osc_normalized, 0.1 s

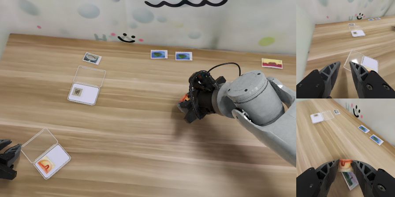R 460 -95 42, 35 48 -80, 81 -59 0, 35. L 293 331 60, 68 -21 -70, -29 -96 0, 24. Camera 102 -21 801, 42 4 -91, 8 -100 0

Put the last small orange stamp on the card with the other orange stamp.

[-0.040, 0.064, 0.003, -0.001, 0.002, 0.083, 0.22, 0.000, 0.000, 0.000, 0.000, 0.000, 0.000, 0.40]
